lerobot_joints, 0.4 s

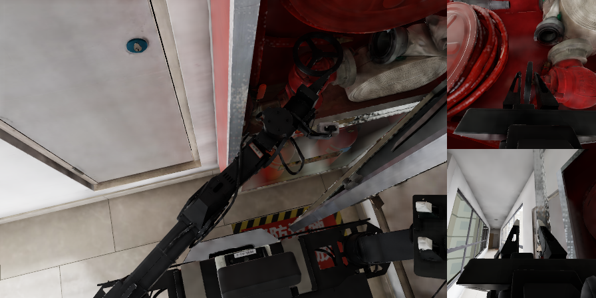R joints 85 48 -33 -70 -11 -12, 39 -195 447, 23 57 79, 92 -39 0, 31. L joints -56 164 -156 -20 1 89, 388 -271 169, 55 -82 18, 10 -14 -98, 23. Camera 51 46 862, 31 -7 -95, -23 -97 0
{"right_j1.pos": 84.8, "right_j2.pos": 48.0, "right_j3.pos": -32.9, "right_j4.pos": -69.5, "right_j5.pos": -10.8, "right_j6.pos": -11.8, "right_grip.pos": 31, "left_j1.pos": -56.5, "left_j2.pos": 164.0, "left_j3.pos": -155.5, "left_j4.pos": -19.7, "left_j5.pos": 1.1, "left_j6.pos": 89.2, "left_grip.pos": 22}

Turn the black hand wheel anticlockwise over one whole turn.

{"right_j1.pos": 84.8, "right_j2.pos": 48.0, "right_j3.pos": -32.9, "right_j4.pos": -69.5, "right_j5.pos": -10.8, "right_j6.pos": -11.8, "right_grip.pos": 32, "left_j1.pos": -54.5, "left_j2.pos": 152.6, "left_j3.pos": -126.9, "left_j4.pos": -36.6, "left_j5.pos": -0.8, "left_j6.pos": 88.9, "left_grip.pos": 5}
